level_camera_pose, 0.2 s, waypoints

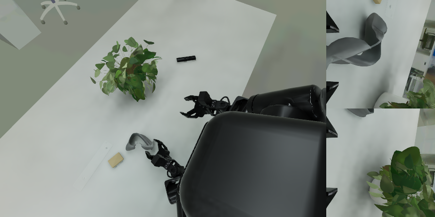R 108 757 332, -80 52 30, 31 -7 95, 76. L -70 900 147, -66 40 64, 57 -30 77, 75. Camera 954, 0 92 39, 100 0 0
R527689333420552530531493595076 L483725287434540564557470577075

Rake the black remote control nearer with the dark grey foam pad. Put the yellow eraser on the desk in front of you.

R523695318421550536536489593075 L481717281438551560546461580075
